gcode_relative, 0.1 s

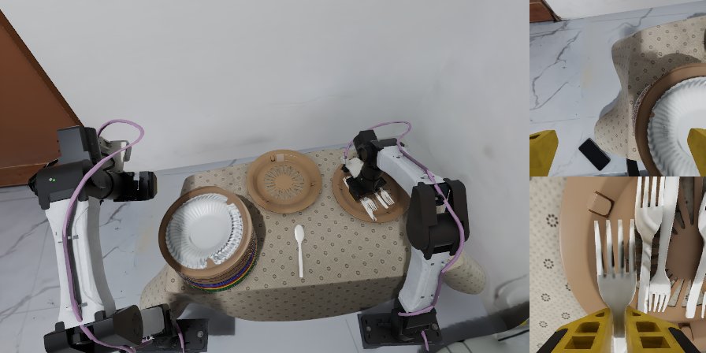R 379 -260 67, 3 1 -100, 40 -92 1, 9. L 278 362 317, 50 2 -87, 2 -100 -1, 94. Camera -118 43 943, 55 0 -83, -3 -100 -1

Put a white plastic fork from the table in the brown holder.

T1 G91 G1 X10.7 Y-8.8 Z-0.5 A0.0 B0.2 C-0.3 S0.0
